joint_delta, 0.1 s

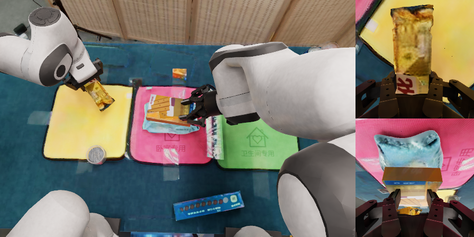R joints 17 11 0 -146 86 138 -11, 412 -15 97, 5 71 -70, -100 7 0, 44. L joints 59 23 -48 -136 33 148 77, 493 322 79, 0 0 -100, -68 73 0, 44. Camera 100 -9 869, 34 2 -94, 8 -100 1

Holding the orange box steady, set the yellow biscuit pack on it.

R500504500502500502499500 L501499498500496498503501
